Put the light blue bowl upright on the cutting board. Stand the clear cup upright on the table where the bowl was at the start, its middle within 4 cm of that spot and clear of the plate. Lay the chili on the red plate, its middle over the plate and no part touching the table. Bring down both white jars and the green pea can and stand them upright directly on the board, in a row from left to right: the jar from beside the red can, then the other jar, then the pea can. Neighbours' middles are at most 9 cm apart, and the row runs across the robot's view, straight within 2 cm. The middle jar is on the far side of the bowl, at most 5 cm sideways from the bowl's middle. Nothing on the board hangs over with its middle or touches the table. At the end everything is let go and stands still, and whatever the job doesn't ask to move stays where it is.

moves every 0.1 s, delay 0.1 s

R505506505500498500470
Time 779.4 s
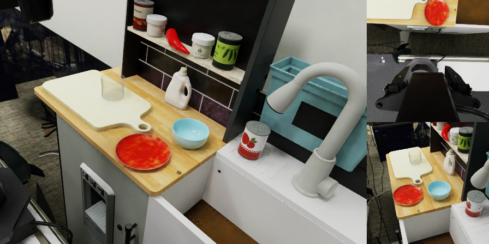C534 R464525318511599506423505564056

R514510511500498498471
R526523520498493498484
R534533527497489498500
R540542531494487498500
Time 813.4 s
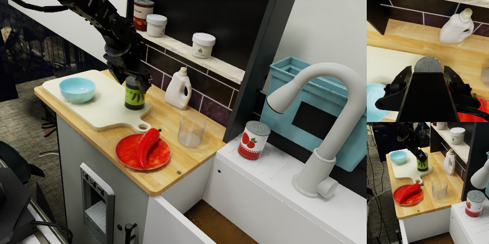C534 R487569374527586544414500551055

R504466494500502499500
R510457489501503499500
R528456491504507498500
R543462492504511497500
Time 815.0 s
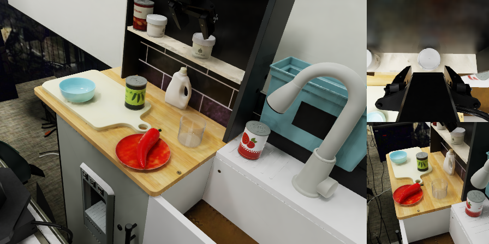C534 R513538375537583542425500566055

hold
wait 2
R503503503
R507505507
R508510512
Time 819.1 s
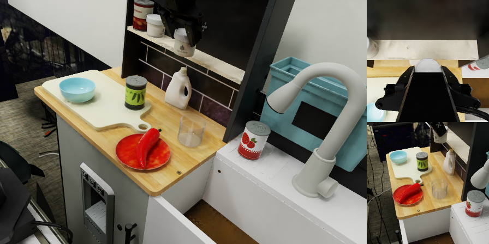C534 R508541370536584540426500567044

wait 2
R494502503499499500490
R488505506
R475511511500496500490
R463517516500492500490
R453521521500489500490
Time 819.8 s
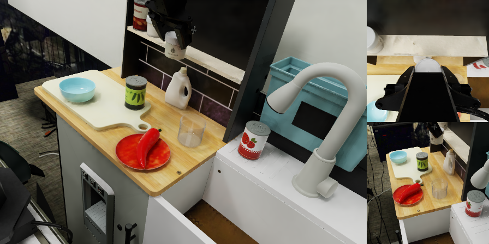C534 R501545373534585541423500564044

R447524524500488500490
R444530525499487500490
R443535525499487500490
R455541521499489501490
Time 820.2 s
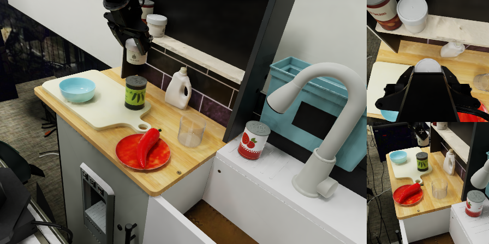C534 R481554383530582548415500552044

R467545516498491501490
R484546509496496501490
R494543505496498501490
R499531502
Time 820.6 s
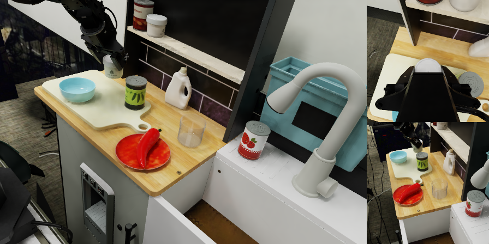C534 R473569388526582551411500546044

R498523499
R499512499
R499507498
R499505499
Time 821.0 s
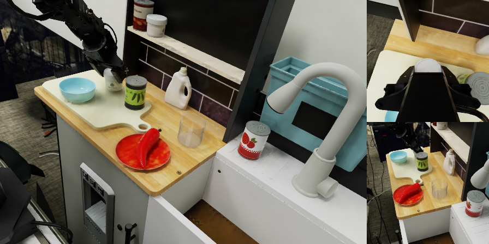C534 R473573388526583549411501546044

R499505500
R499505500
R499504500
R499503499
hold
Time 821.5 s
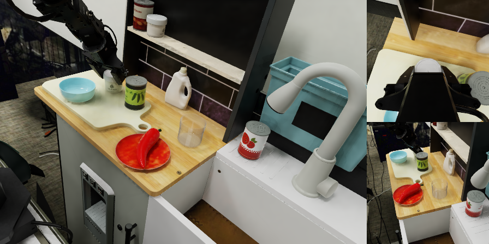C534 R473574388526583549411501546044

R499501500500500500514
R500500500500500500510
R499490497500500500506
R499479495
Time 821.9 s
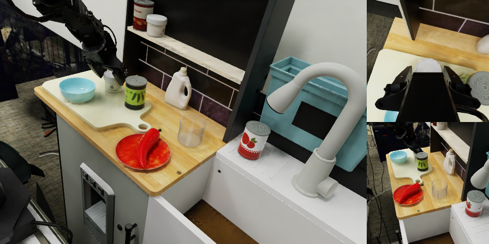C534 R473574388525583549411500546052

R508464497501497500500
R517452500501494500500
R525449505503492500500
R534450506504492499500
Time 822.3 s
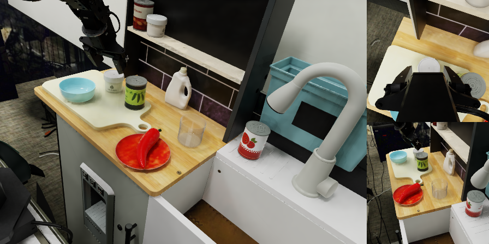C534 R475562388518585549406501533052

R535458506503491500500
R535462506503490500500
R531466504503492499500
R526469502503493499500
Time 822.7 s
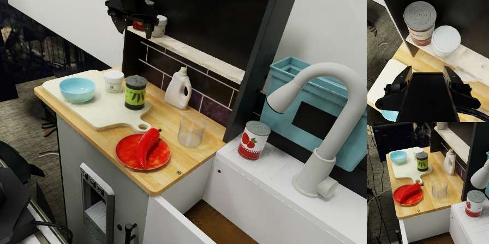C534 R486544391511582556402501518052

R518481502501495500500
R513489501501498500500
R506496499
R503499498
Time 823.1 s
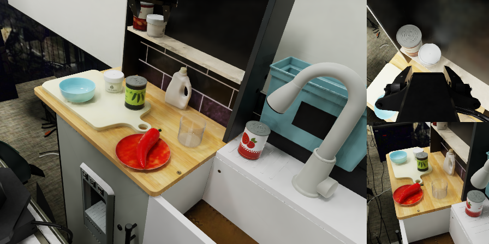C534 R491538392509581559401502513052

R502499498
R501499498
hold
R502500499
R501499499
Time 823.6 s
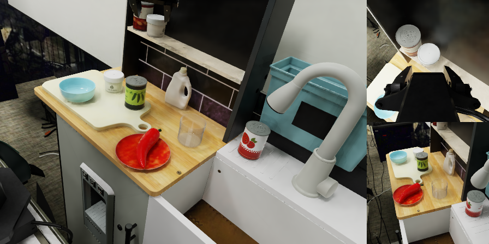C534 R491538392509581558401501513052

hold
hold
hold
R499503507
R498506513
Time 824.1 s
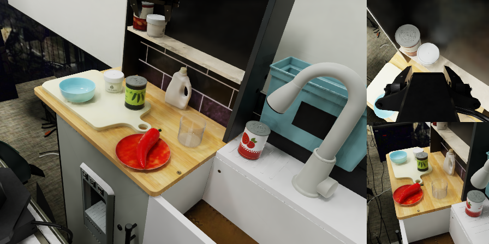C534 R492538392509581558401501513052

R499511516
R500513516
R499513515
R500510514
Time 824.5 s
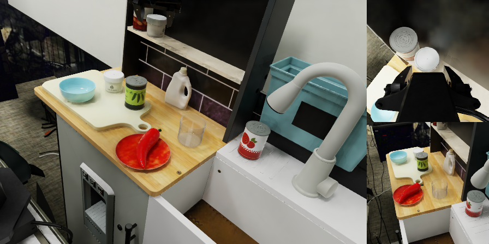C534 R493543397507582557401500513052

R500505508
R499502504
R500499503
R500500502
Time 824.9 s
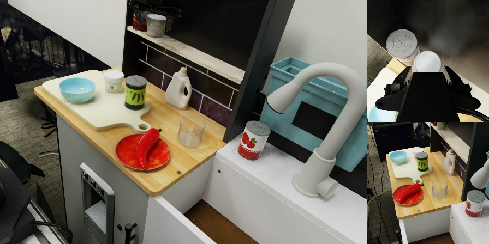C534 R493544398507582557401500513052

R499499502
R500499502
hold
hold
hold
